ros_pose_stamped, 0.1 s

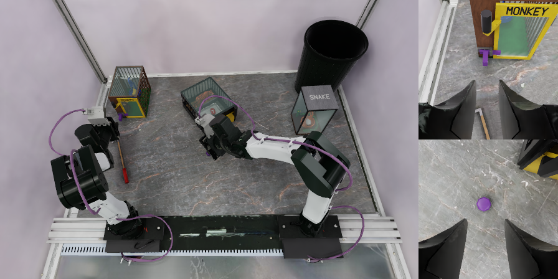R 295 25 74, 47 53 -71, 75 -66 0, 46. L 391 428 114, 97 4 -23, 4 -100 0, 26. Camera -176 1 949, 50 4 -86, 0 -100 -4
right_pose: {position: {x: 0.2952, y: 0.0250, z: 0.0741}, orientation: {x: -0.842, y: -0.380, z: -0.348, w: 0.156}}
right_gripper: {position: 0.0458}
left_pose: {position: {x: 0.3915, y: 0.4279, z: 0.1139}, orientation: {x: -0.785, y: -0.017, z: -0.619, w: 0.012}}
left_gripper: {position: 0.0260}

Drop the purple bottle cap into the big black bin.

right_pose: {position: {x: 0.2949, y: 0.0236, z: 0.0722}, orientation: {x: -0.844, y: -0.380, z: -0.346, w: 0.153}}
right_gripper: {position: 0.0456}
left_pose: {position: {x: 0.3877, y: 0.4293, z: 0.1190}, orientation: {x: -0.781, y: -0.018, z: -0.624, w: 0.009}}
